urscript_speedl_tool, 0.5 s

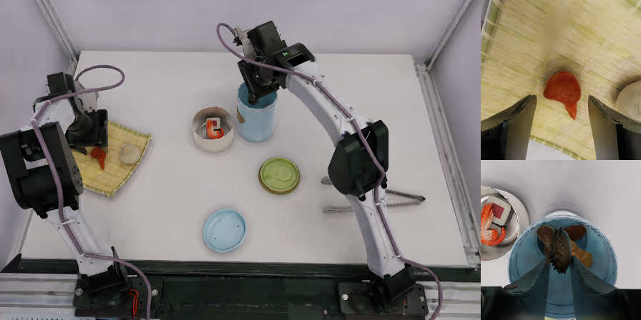R 35 791 660, -30 80 52, 86 0 50, 19. L -403 899 565, -3 93 36, 100 0 9, 52. Camera 945, 0 87 50, 100 0 0

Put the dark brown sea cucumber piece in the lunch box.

speedl(in_tool([-0.018, 0.000, 0.024, 0.00, -0.07, 0.00]), a=5) # right
rq_move(220) # right
speedl(in_tool([-0.004, -0.001, 0.009, 0.00, 0.00, 0.00]), a=5) # left
rq_move(100) # left
